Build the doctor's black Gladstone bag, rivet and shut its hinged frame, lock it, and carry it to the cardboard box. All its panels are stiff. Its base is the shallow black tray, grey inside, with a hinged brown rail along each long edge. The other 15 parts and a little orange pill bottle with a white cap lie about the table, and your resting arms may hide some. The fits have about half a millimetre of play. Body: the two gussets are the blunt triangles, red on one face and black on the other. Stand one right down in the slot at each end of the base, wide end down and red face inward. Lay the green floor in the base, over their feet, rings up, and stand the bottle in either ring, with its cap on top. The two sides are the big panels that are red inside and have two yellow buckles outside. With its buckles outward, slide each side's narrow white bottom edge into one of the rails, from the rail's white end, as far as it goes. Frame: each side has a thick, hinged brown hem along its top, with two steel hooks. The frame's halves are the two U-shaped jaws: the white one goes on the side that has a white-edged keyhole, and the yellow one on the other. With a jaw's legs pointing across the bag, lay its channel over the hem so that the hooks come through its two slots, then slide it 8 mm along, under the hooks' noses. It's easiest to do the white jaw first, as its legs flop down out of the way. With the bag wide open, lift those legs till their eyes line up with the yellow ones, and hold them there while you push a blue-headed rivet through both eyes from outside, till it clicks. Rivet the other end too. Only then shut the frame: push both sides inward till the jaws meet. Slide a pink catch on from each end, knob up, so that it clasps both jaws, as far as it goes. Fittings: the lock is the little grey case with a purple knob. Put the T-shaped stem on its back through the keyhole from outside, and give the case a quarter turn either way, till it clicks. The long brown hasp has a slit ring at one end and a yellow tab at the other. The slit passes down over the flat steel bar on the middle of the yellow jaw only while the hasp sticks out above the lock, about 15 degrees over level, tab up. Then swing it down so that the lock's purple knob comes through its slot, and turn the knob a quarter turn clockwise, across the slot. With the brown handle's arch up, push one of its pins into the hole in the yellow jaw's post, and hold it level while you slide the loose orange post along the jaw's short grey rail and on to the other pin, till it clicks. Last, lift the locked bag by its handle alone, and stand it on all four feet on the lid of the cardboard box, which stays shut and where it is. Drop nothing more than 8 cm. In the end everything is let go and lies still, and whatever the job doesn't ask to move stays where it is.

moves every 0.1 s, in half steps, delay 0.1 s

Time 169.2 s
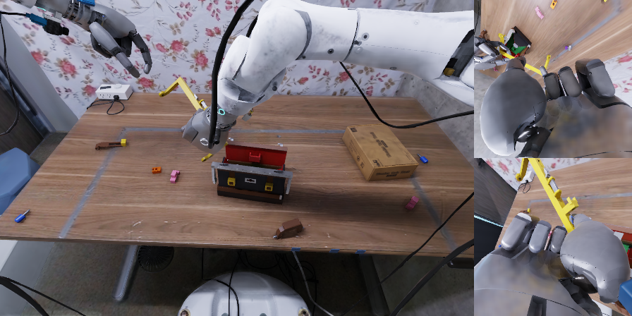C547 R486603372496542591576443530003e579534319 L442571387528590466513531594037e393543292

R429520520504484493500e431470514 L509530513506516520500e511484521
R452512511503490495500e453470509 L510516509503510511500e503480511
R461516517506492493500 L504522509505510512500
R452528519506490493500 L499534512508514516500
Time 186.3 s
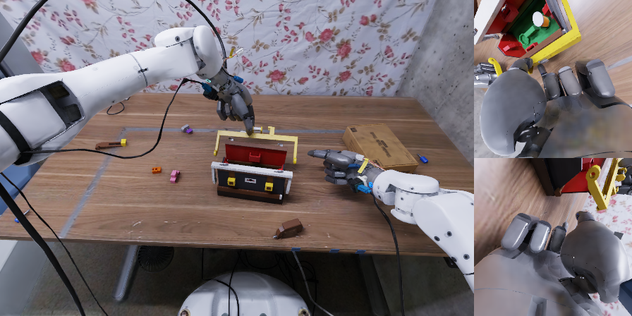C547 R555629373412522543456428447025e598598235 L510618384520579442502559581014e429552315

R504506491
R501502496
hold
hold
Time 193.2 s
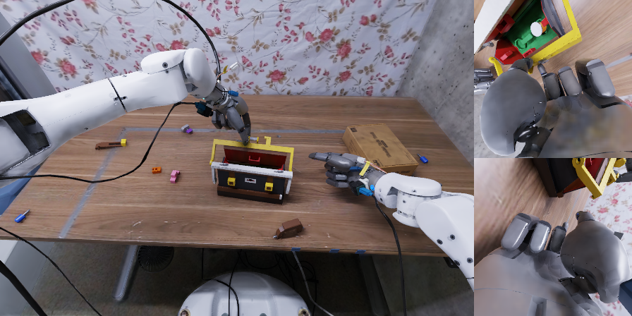C547 R556630372413522543456427448026e598598234 L507621378521586454502546589013e417557307

L500506498
L500504498
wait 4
L500500498509500496490
L501500494518500494490
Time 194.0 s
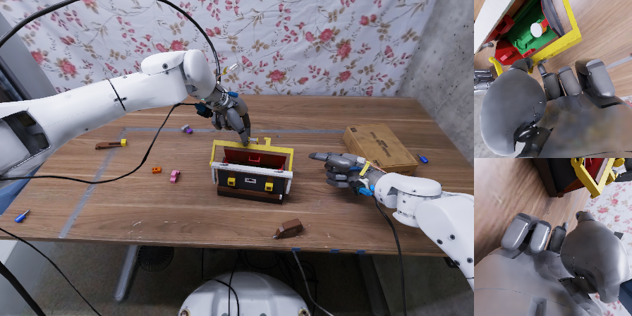C547 R556630372413522543456427448026e598598234 L507622378522587455502545589013e416558306

L497502487522500493490
L495502486522500493490
L494504482517500496490
L493508480515500497490
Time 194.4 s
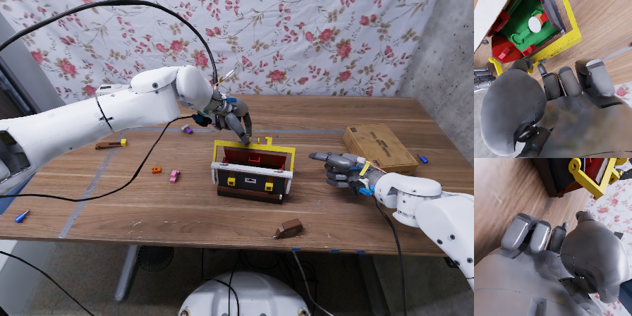C547 R556630372413522543456427448026e598598234 L507621377526592469503531595013e410561301

L494508480513500497490
L494508480513500497490
L494510480513500497490
L494510480513500499490
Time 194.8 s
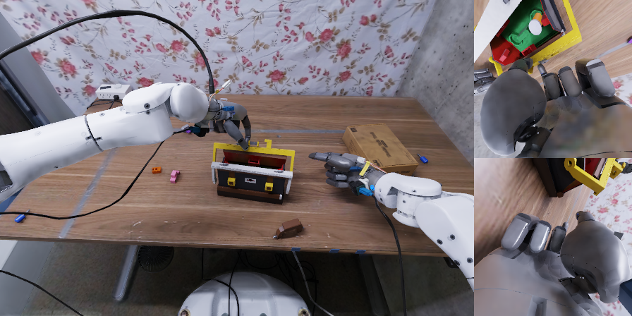C547 R556630372413522543456427448026e598598234 L507621374528594480504520598013e406564295

L495508486506500499490
L498506491
L499504498
hold
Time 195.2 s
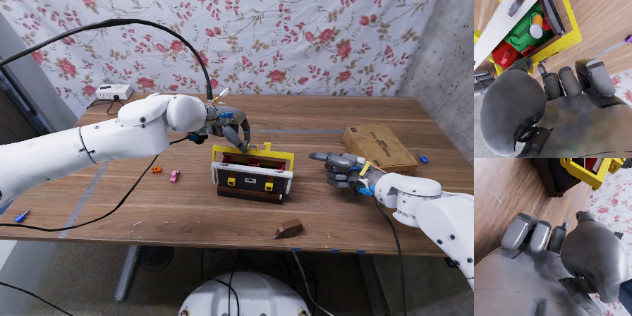C547 R556630372413522543456427448026e598598234 L506622372529594484504516599013e404565293

hold
L499494498
L496488499
L498488500
L498492501
L499494504
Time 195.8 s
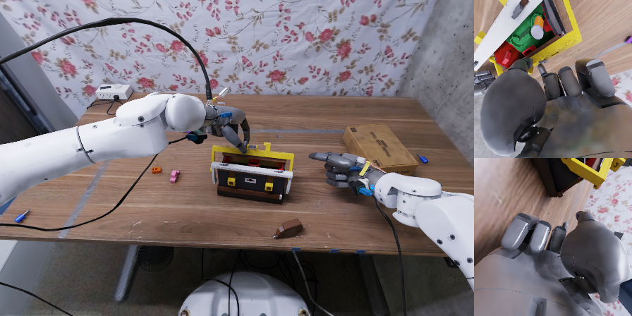C547 R556630372413522543456427448026e598598234 L506622371529594483504516599013e403565292

L499494504
L499494504
L499494504
L500496502
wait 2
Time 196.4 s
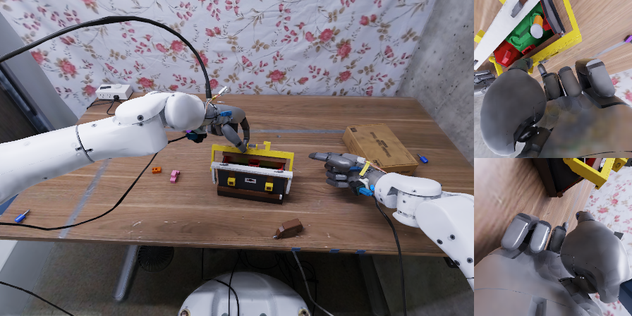C547 R556630372413522543456427448026e598598234 L506621372529594484504516599013e403564292

hold
L498500500
L496502501
L496504499
L499504498
L499506498
L501506496
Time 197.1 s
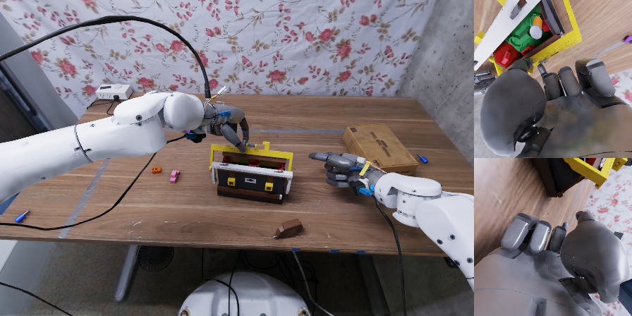C547 R556630372413522543456427448026e598598234 L505621372529594484504516599013e403564292

L500508498
L501508502
L501508502
L501508502
L504506501
L502506499
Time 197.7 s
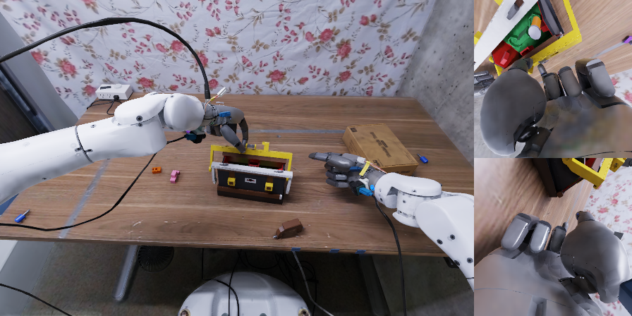C547 R556630372413522543456427448026e598598234 L505622372529594484504516599013e403564292

L502506499
L505506497
L505506497
L503506497
L502504499
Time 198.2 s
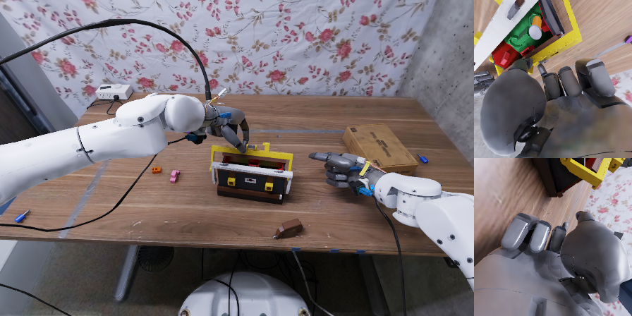C547 R556630372413522543456427448026e598598234 L505623372529594484504516599013e403565292

L503504497
L503504497
L503502497
L501502496
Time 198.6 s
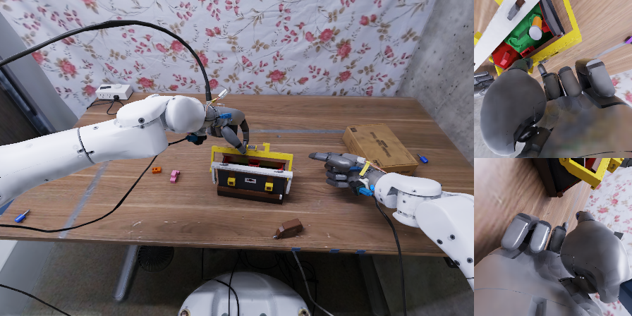C547 R556630372413522543456427448026e598598234 L505623372529594484504516599013e403565292

L501504496
L499506494
L498506493
L496508491
L496508491
L496510491
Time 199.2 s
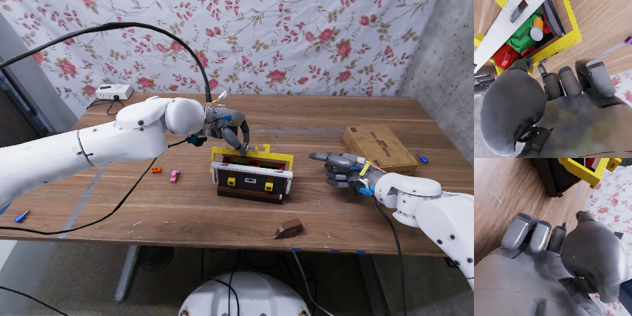C547 R556630372413522543456427448026e598598234 L505623371529594484504515599013e403565292

L498510493
L498510493
L500500500
L500500500500500500490
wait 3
L499504498
L499504498
L497504497
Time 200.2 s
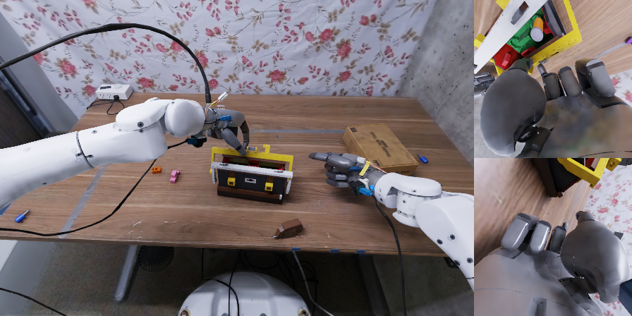C547 R556630372413522543456427448026e598598234 L505623371529594485504515599013e403565291

L497504497
L497504497
L497504497
L496504499
L498502500
L499502498
hold
L499504498
hold
L500500500
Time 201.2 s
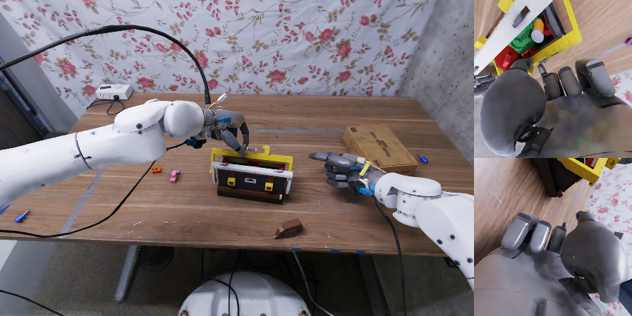C547 R556630372413522543456427448026e598598234 L505624370529594485504515599013e402566291

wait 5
L500500500
L500502498
L501504496
L499508494
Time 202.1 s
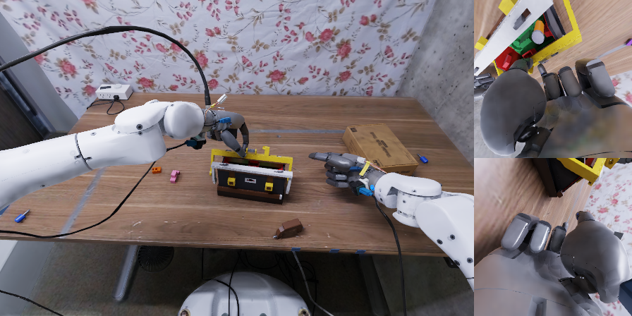C547 R556630372413522543456427448026e598598234 L505624370529594484504515599013e402566291

L499510494
L500512492
L500500500
hold
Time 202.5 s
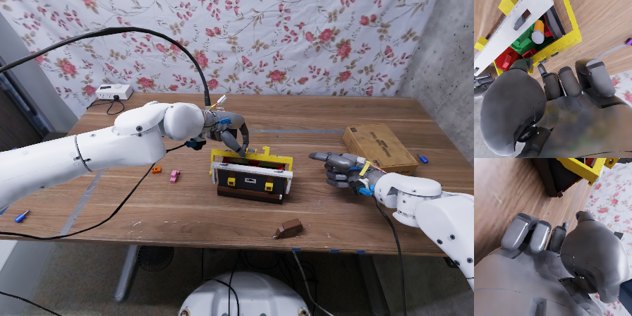C547 R556630372413522543456427448026e598598234 L505624370529594485504514599013e402566290

hold
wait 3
L506500499
L513500497
L517502496
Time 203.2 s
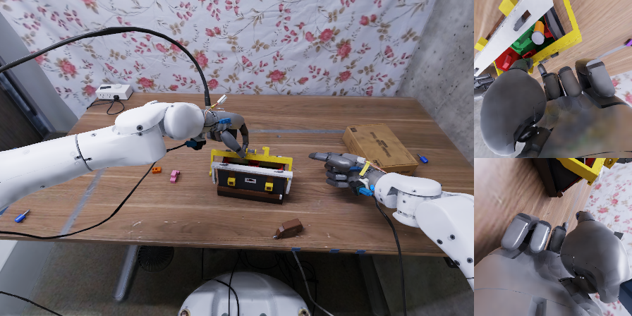C547 R556630372413522543456427448026e598598234 L505625370529594485504515599013e402566291

L500500500
L500500500500500500490
hold
L496504501
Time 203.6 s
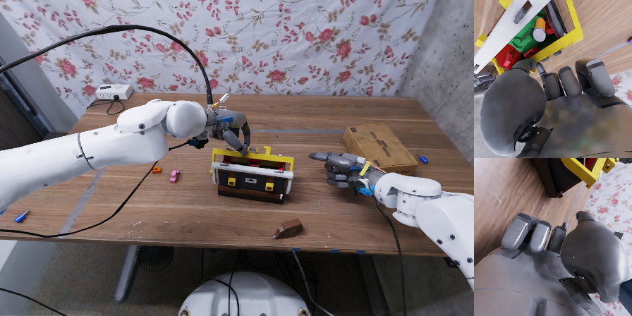C547 R556630372413522543456427448026e598598234 L507623371529594485504514599000e403566291

L495504497
L497502495
L497502497
L496502499
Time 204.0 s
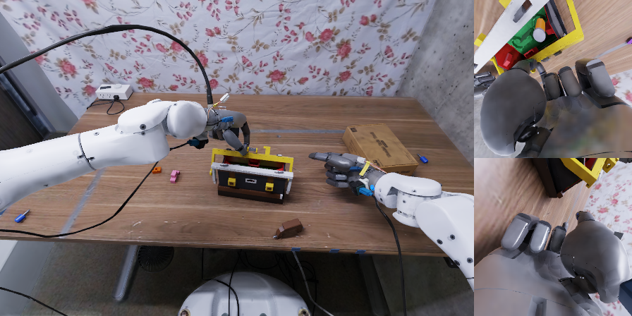C547 R556630372413522543456427448026e598598234 L507623370529594485504514599000e403566291

L496502499
L496502499
L500502498
L507502496
L512502495
L516502494
L500500500500500500500
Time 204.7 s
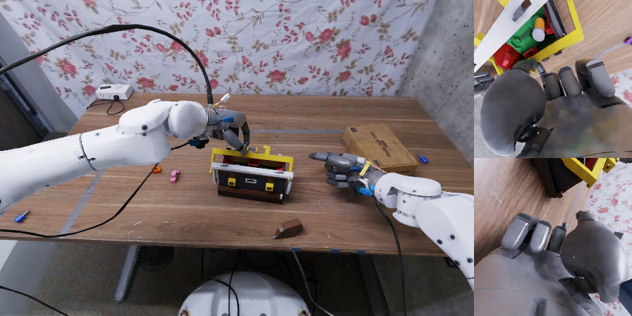C547 R556630372413522543456427448026e598598234 L507623371529595486502514599000e404566291

L500500500
hold
hold
hold
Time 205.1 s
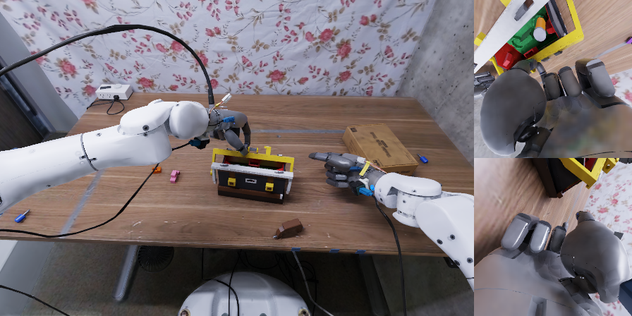C547 R556630372413522543456427448026e598598234 L507623370529595486503514599000e404566292

L504500499
L507500498
L511500497
L514502493
L500500500500500500500
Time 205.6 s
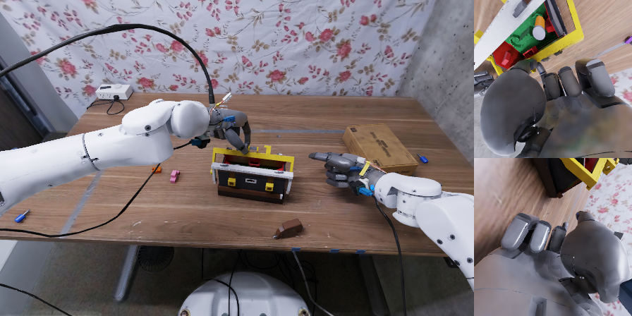C547 R556630372413522543456427448026e598598234 L507623371529595487502513599000e404566292

L500500500
hold
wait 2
L498494501494502501514
L495486505490502500508
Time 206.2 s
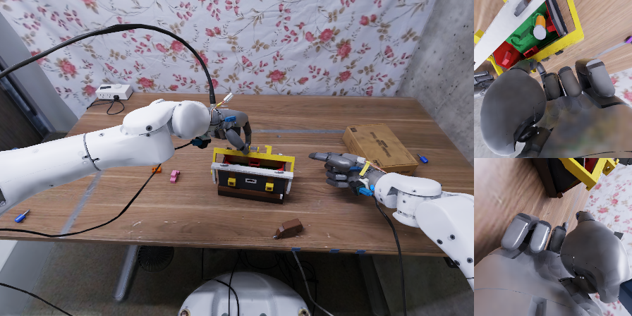C547 R556630372413522543456427448026e598598234 L507623370528595484502516599001e405566293

L491486512480504499518
L492486517471506499514
L491486522469506501524
L492484525471508501518
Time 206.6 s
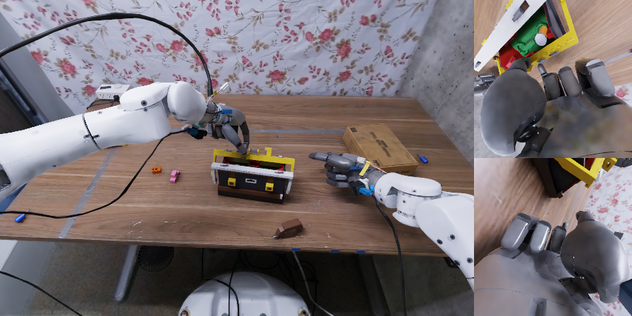C547 R556630372413522543456427448026e598598234 L505623371527591468505532595022e406563296

L500486518484506500509
L503488515
L508494502
L505498497
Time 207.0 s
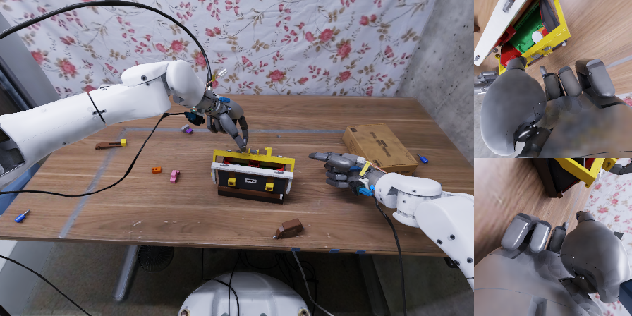C547 R556630372413522543456427448026e598598234 L504622374526587458507542591034e409560301

L505498497
L505496497
L504498499
L504498499
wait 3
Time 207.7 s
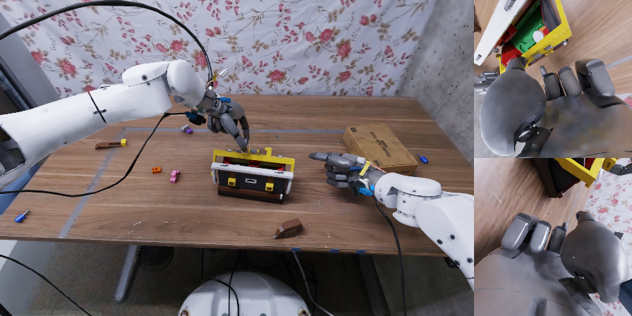C547 R556630372413522543456427448026e598598234 L504621374526587458508542591034e409560301

L502508492504500499500
L505514489507500498500
L502522484507498498500
L497520489
L497516489
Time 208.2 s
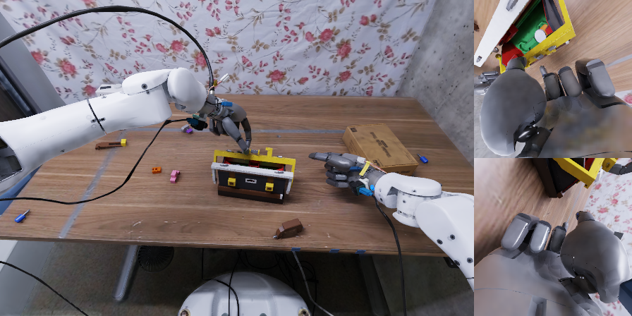C547 R556630372413522543456427448026e598598234 L506623372527588462508538592034e408561299

L498514493504500499500
L498516491
L499520487504500499500
L498518489
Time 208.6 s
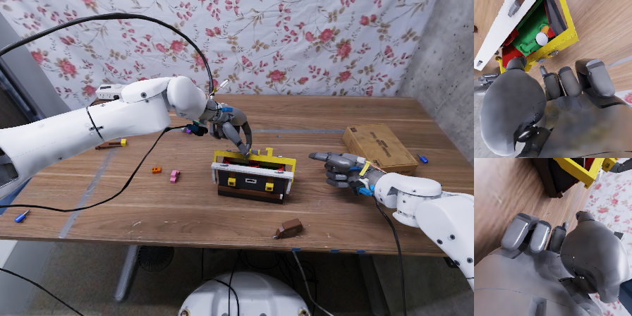C547 R556630372413522543456427448026e598598234 L507625370528589465509534593034e407563297

L498512493502500500464
L494508499500498500464
L496504501500498500486
L496504499500500500486
